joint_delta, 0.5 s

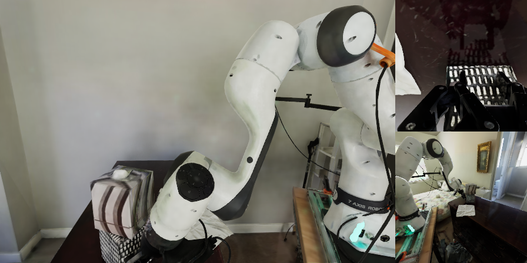R joints 34 38 1 -113 -67 153 116, 538 345 41, 45 -16 -88, 34 94 0, 49. Camera 282 672 507, 34 -90 -26, -93 -37 5

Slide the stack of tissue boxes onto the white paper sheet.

R481610524709704334493501
